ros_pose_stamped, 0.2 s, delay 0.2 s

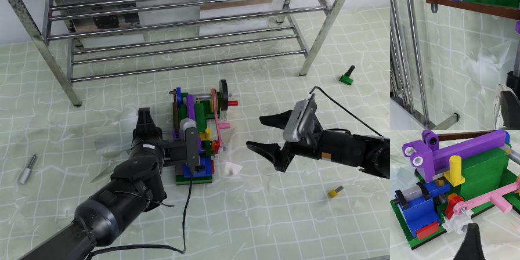R 367 -117 120, 54 72 -42, 81 -59 2, 60. L 391 111 127, 72 -1 -70, -70 5 -72, 11. Camera 92 59 676, 47 -7 -88, -14 -99 0
right_pose: {position: {x: 0.3669, y: -0.1175, z: 0.1196}, orientation: {x: -0.750, y: -0.386, z: -0.483, w: 0.234}}
right_gripper: {position: 0.0597}
left_pose: {position: {x: 0.3907, y: 0.1114, z: 0.1266}, orientation: {x: -0.635, y: 0.668, z: -0.270, w: 0.280}}
left_gripper: {position: 0.0113}

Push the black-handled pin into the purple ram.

right_pose: {position: {x: 0.3670, y: -0.1174, z: 0.1197}, orientation: {x: -0.750, y: -0.387, z: -0.483, w: 0.234}}
right_gripper: {position: 0.0598}
left_pose: {position: {x: 0.3900, y: 0.1084, z: 0.1208}, orientation: {x: -0.635, y: 0.671, z: -0.269, w: 0.273}}
left_gripper: {position: 0.0000}
